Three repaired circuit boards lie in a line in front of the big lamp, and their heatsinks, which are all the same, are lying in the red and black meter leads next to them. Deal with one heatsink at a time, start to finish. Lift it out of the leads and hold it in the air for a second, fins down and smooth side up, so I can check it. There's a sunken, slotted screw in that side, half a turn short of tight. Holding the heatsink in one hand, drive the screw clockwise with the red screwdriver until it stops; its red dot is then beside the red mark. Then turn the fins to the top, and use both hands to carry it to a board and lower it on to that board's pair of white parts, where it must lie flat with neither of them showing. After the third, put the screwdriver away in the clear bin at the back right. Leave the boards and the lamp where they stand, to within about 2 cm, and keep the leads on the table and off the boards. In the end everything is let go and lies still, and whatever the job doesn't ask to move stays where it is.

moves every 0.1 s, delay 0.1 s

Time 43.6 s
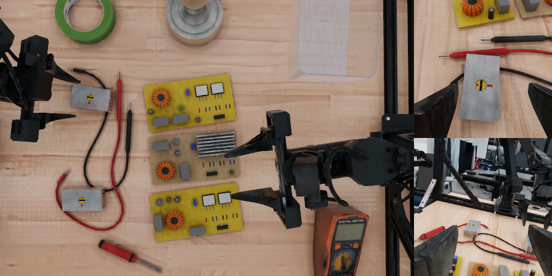C587 R512626238401503485485483597062 L440659274564576491488498401062

R500492497501499504500 L484499505501502501500
R500494498501499503500 L487499504
R500494499 L490499504
R501496498500500502500 L492499503
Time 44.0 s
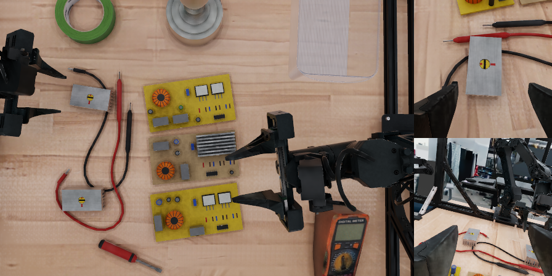C587 R512624237401499485485481597062 L434658276564577491486499401062

R501496499 L494499502500501500500
R500498499500500502500 L495499502
R500497499 L496499502
R500498499 L495500502500501501500
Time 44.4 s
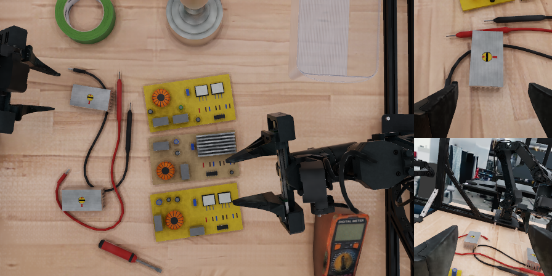C587 R512622237401496484485481597062 L432658276564577490486499401062

R500497500501500501500 L495500501
R500497500 L495500501
R501498500 L497501500
hold
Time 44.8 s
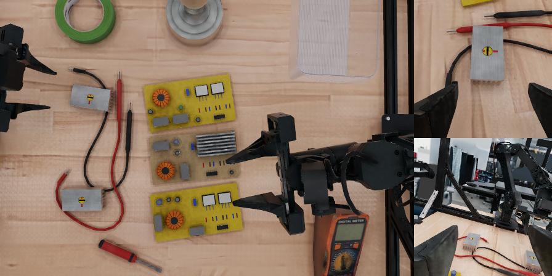C587 R512622236401496484485480597062 L430658277563577490485499401062

hold
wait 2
L506507500500500498500
L512513499501501496500
L516519498501501495500
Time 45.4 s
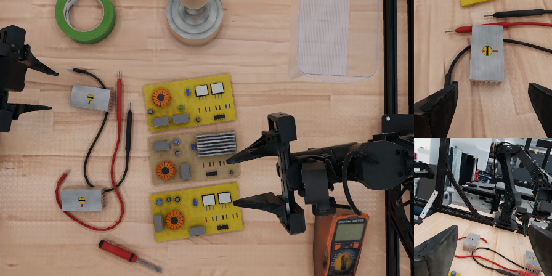C587 R512622236401496484485480597062 L432661277565576490484500401062

L517520498501501495500
L515518499501500495500
L511514499501500496500
L508512500
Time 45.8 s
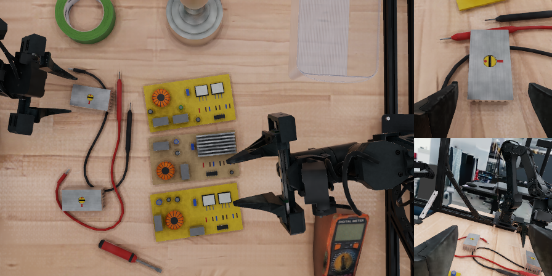C587 R512622236401496484485480597062 L438668276569571490483503401062

L506510500
L504509500
L503507499
L503506500500500499500
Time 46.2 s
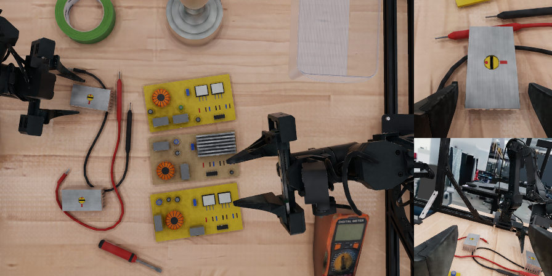C587 R512622236401496484485480597062 L440671276570571490483503401062

L503505500
L502504499
L501505499
L501505500
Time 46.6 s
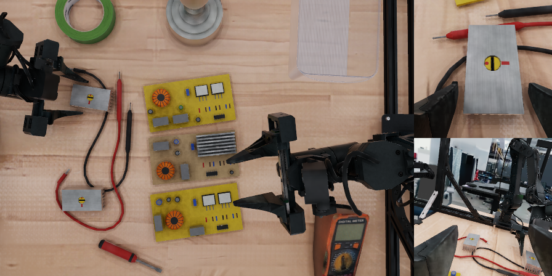C587 R512622236401496484485480597062 L441673276570570490483503402062

L501505500
L500503500500500501460
L499501500500500501460
L500500500500500500460
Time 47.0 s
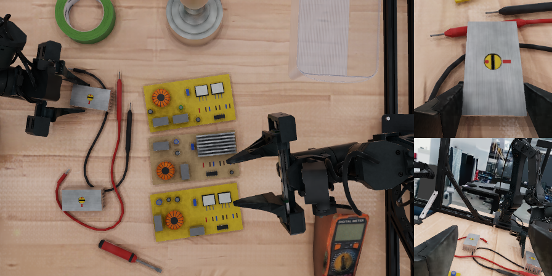C587 R512622236401496484485480597062 L441674276570571490483503402044

L500501500500500500460
L499501499500500500460
L499501499500500501460
hold
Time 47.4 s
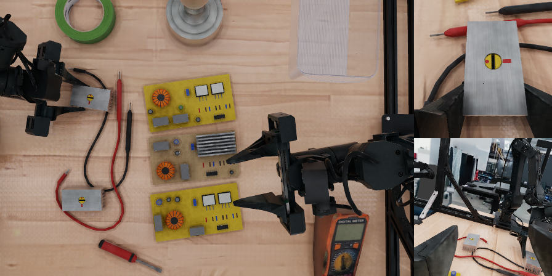C587 R512622236401496484485480597062 L441674276570571490483503402044

hold
hold
hold
R500500500517502503500 L500496500
R500499499534503507500 L499491500
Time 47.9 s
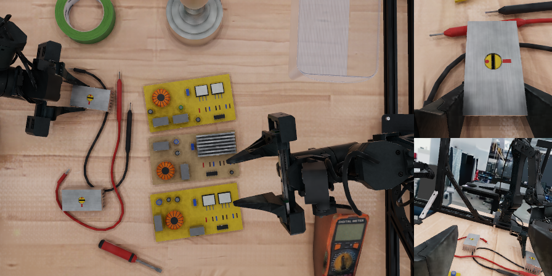C587 R512621236401496484485474595062 L441674276570571490483503401044

R500500499548504509500 L502480499
R500501501553505509500 L505472498500499499490
R500501500554505509500 L511469492499497500490
R499501500553505509500 L515469487499495502490
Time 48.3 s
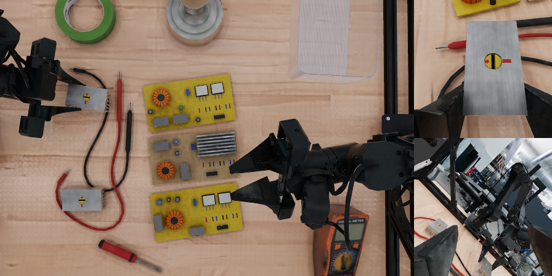C587 R512621236401495484496415553062 L443665274569572491484503401044

R500501500534504505500 L511479490500496501490
R500501500531503505500 L513481488500495501490
R500501500537503506500 L518479484499494502490
R500501500537503506500 L518479484499494502490
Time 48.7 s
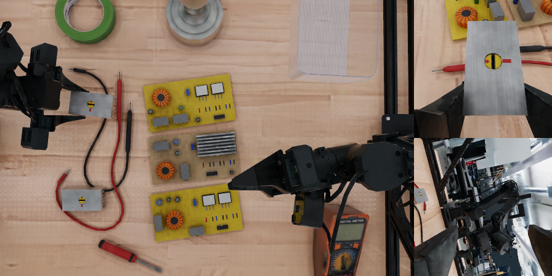C587 R512621236401494484505400503062 L448657268567574495492501400044

R500501500537504506500 L518479484499494502490
R500501500539504507500 L520478482499494502490
R500500500536503506500 L519479484499494502490
R500501500536504506500 L518480484499494502490
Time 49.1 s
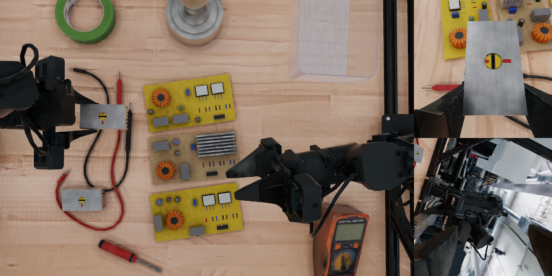C587 R512621236402494484513413452062 L455649262564577500500500400044

R500501501538504506500 L519478482499494502490
R500500501536504506500 L517480483499494502490
R500501500528503505500 L515483487499495501490
R500500500522502504500 L513486489499496501490
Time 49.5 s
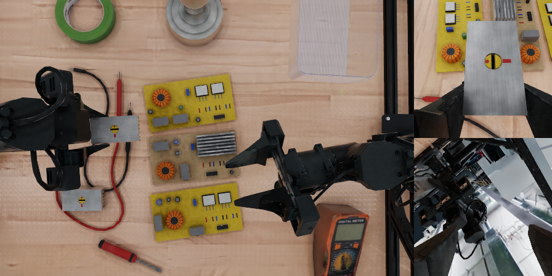C587 R512621236402494484517445418062 L462643255561579504507500400044

R500501500519502503500 L511488491500496501490
R500501500515501502500 L508490493500497501490
R500500501511501502500 L507492493
R500502500508501501500 L506493495499499500490
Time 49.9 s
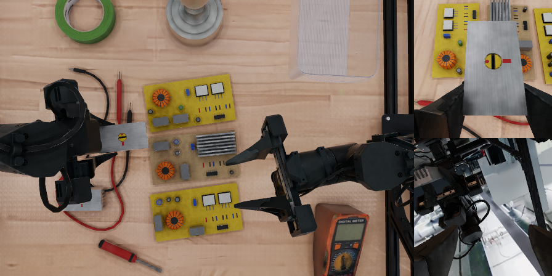C587 R512621236402495484517465408062 L465639252559580506511500401044

R500501500504501500500 L505494496
L504494497500498500490
L504494497
L503495497
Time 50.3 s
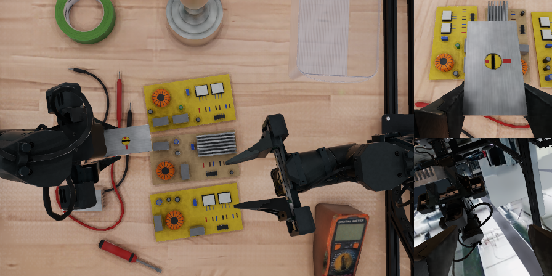C587 R512622236401495484517469407062 L467637251558581508513500401044

L503495497499499500490
L504495496
L503496498
L501498499
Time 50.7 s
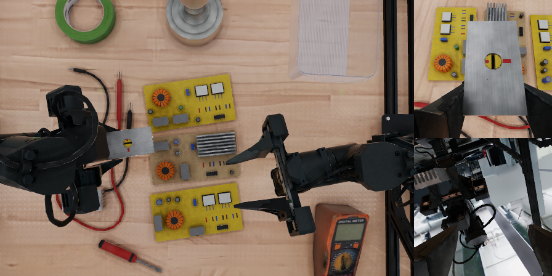C587 R512621236401495484517469407062 L468636250558581508514500401044

L501498500
L501498500
L501498499
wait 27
L503499498500499497490
L505499495499499495490
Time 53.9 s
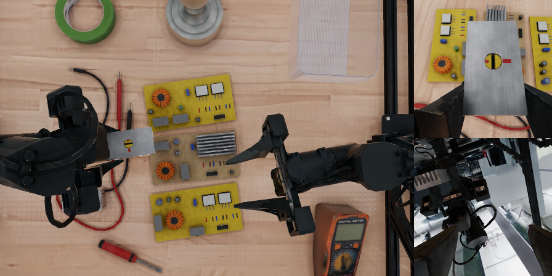C587 R512622236401495484517469407062 L468636250559580508514499401044

L511498491498498490490
L515497489497497486490
L519497486497496483490
L520495485497496481490
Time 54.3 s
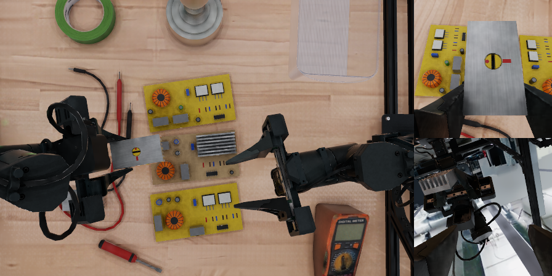C587 R512622236401495484517469407062 L474635245572569507516493402044

L520496485497496481490
L520496485496496481490
L520497485496496481490
L520496484496496481490
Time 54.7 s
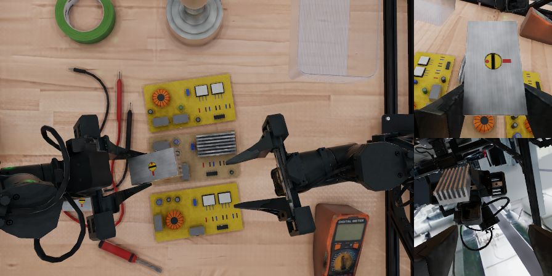C587 R512622236401495484517469407062 L482634239588547509518484403044

L519495486497496482490
L516496488497497485490
L512498491498498488490
L509499493498498491490
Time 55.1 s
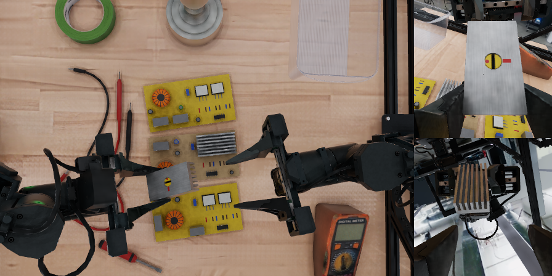C587 R512622236401495484517469407062 L489632233595528511518476404044

L508498494498498492490
L507498495498498493490
L505499495499498494490
L504500496499499496490
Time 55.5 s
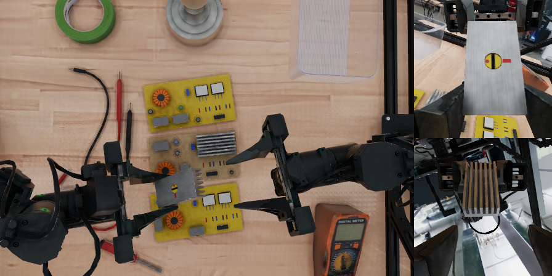C587 R512622236401495484517469407062 L492632231597518513518473405044

L504499498499499497490
L504500498499499497490
L504499498499499496490
L503499497500499496490
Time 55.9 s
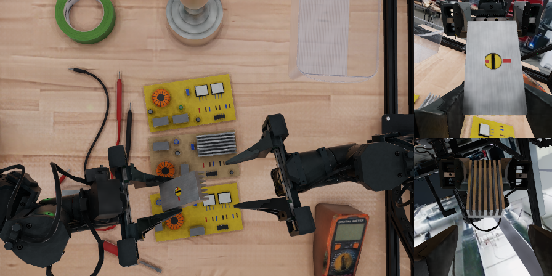C587 R512622236401495484517469407062 L494631230598514514517471406044

L503499498
hold
hold
hold
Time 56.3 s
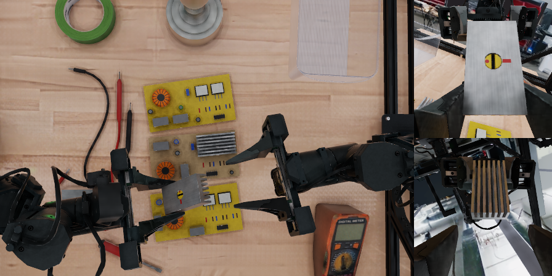C587 R512622236401495484517469407062 L494631229598512514517471406044

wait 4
R492501498
R485502496500500502500
R478504496
R477505494500500502500
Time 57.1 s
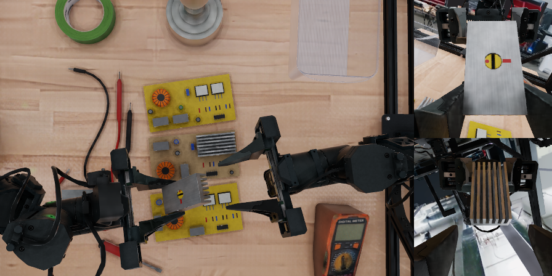C587 R507622235402493484518469407062 L494631229598512514517471406044

R479504495500501502500
R485503497
R488502497500500501496
R490503497
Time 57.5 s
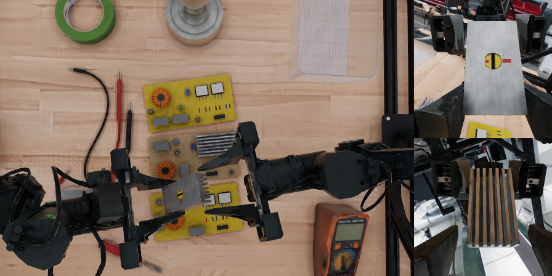C587 R500624233402492485517469407061 L494631229598512514517471406044

R491503498
R493502497
R494501498
R495501499
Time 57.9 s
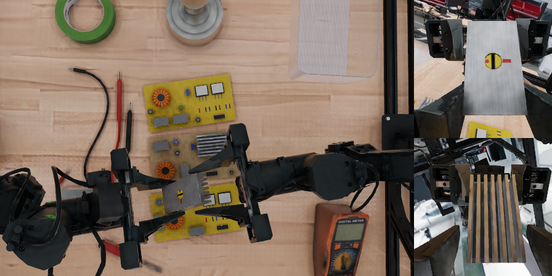C587 R497625232402491484518469407058 L494631229598512514517471406044

R496501498
R496502500
R495502499
R496502499
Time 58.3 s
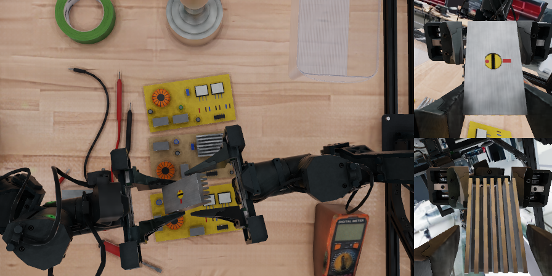C587 R496625232402491484518469407058 L494631229598512514517471406044

R498500499500501500460
R499501500500501500460
R499501500500500500460
R500500501500500500460
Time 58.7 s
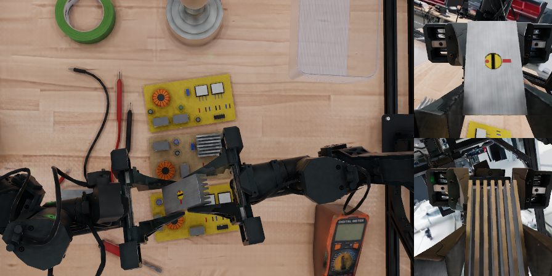C587 R495626232402491485517469407044 L494631229598512514517471406044

R500499500500500500460
R500501500500500500460
hold
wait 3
L500500500500500499519
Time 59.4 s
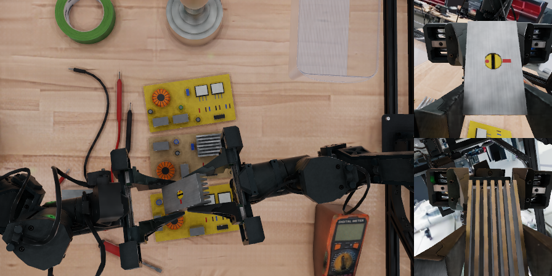C587 R495626232402491485517469407044 L494631229598512514517471406044

L500500500499500499519
L500501500500500500517
L499502499
L495500499
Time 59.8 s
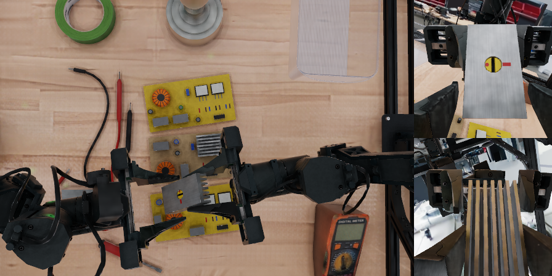C587 R495626232402491485517469407044 L494631229598511514517470406062

L490499498
L481500496
L473499494500501501500
L472505491502504504494
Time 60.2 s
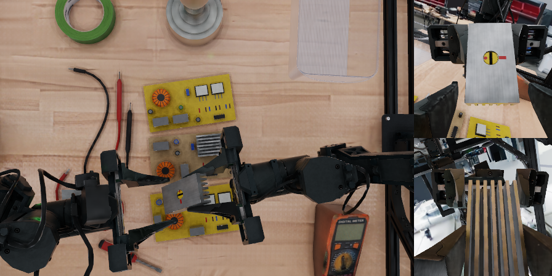C587 R495626232402491485517469407044 L487630228598511514516471406062

L474509486504507506494
L478516481506511508491
L481520478507514510494
L482522476508515511493
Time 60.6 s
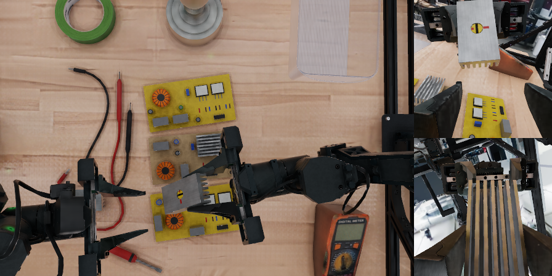C587 R495626232402491485517469407044 L478636221598522501506479402052

L482522476508514512495
L482522476508514512493
L481522477508515512495
L482522477508515511492
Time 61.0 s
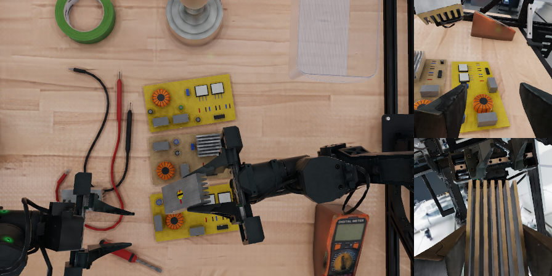C587 R495626232402491485517469407044 L470645212591538486489489401044

L481522476508515511494
L482521477507514511492
L484519480506512510495
L489513486505509507500
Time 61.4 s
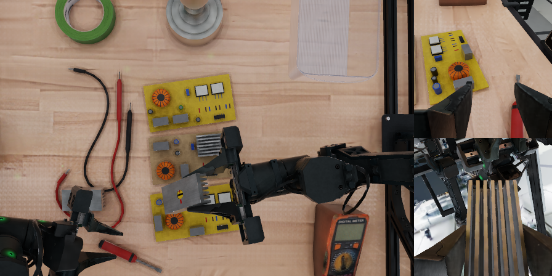C587 R495626232402491485517469407044 L463653203580553473471496404034

L491511489504507505500
L492510490503506505500
L493508491503506504500
L495506492503505504500
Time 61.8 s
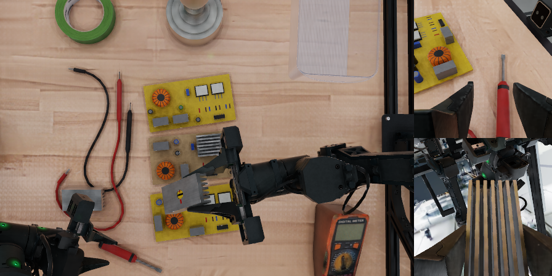C587 R495626232402491485517469407044 L460656200574560469463498407034

L496506494502504503500
L497504496501503502500
L497504496501502502500
L497504496501502502500
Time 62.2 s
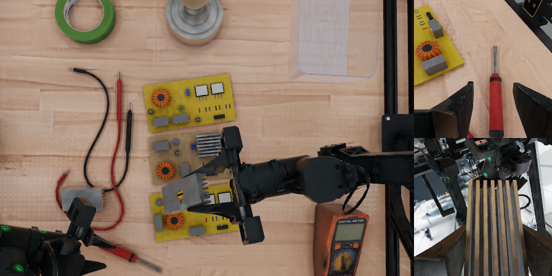C587 R495626232402491485517469407044 L458658198570563468459499409034

L497503497501502501500
L497503496501503501500
L497504497501502502500
L498502498
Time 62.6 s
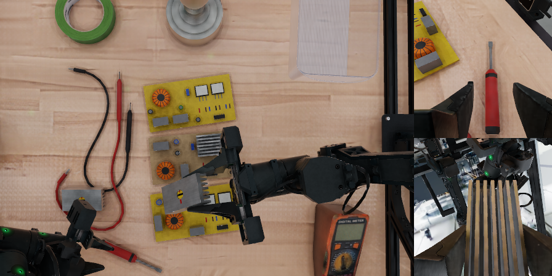C587 R495626232402491485517469407044 L457659197568565467456500410034

hold
hold
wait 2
L505507497
L509513496
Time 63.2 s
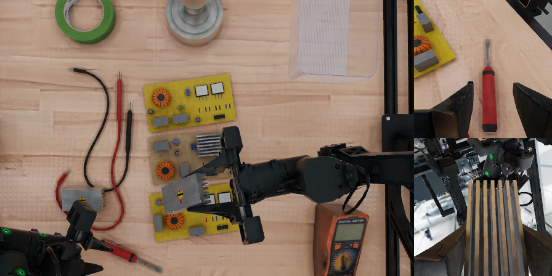C587 R495626232402491485517469407044 L457661196568566467456500410034

L513518494
L512519494
L511516494
L508513496
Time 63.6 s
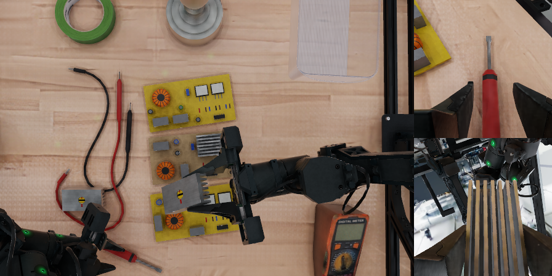C587 R495626232402491485517469407044 L462668194568566467456499410034

L506511497500500500494
L505510498500500500494
L504508499
L503506498
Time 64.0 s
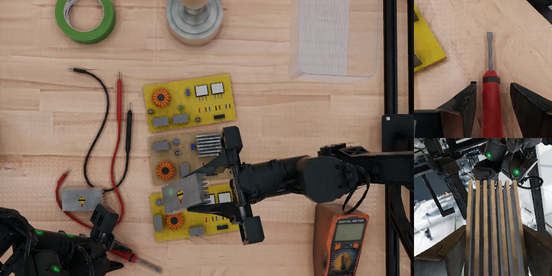C587 R495626232402491485517469407044 L464672193568566467457499410029

L502505498
L503504499
L502503499
L501503499
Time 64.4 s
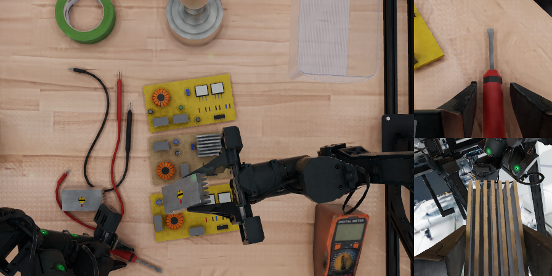C587 R495626232402491485517469407044 L465674193568566467457499410029

L501504499
L501503499
L500501500500501500471
L501500500500500500471
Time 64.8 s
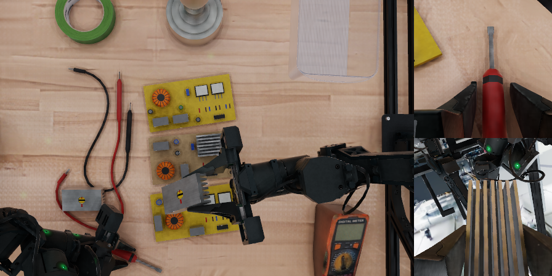C587 R495626232402491485517469407044 L465675192568566467457499410017

L500500500500500500484
L500500500500500500484
L500501500500500500484
hold
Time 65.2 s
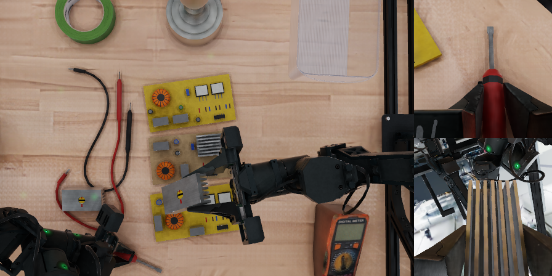C587 R495626232402491485517469407044 L465675192568566466456499410017

hold
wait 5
L500494500
R500502501 L500488500
R500502500500500498490 L500479500
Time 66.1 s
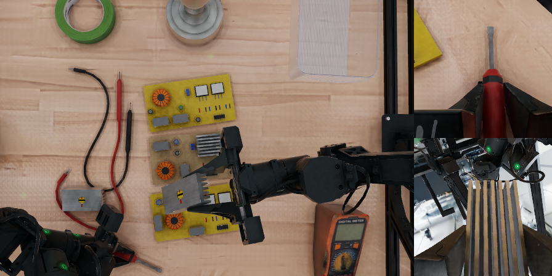C587 R495626232402491485517469407044 L465673192567566467456500410017

R500502499 L500471500498500500490
R500501500 L500474501493498503490
R500502500500500498490 L500480502490496505490
R500502499 L500488502486495506490
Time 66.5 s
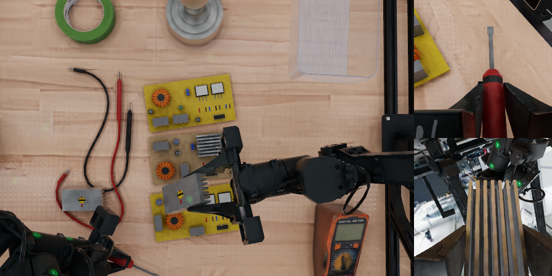C587 R495626232401493485517469407044 L465664193566566464459491409017

R500503499500500497490 L501493504484494507490
R500502498500500497490 L500495504482494508490
R500502499500500496490 L500495505482494508490
R501503499500500496490 L500494504482494507490
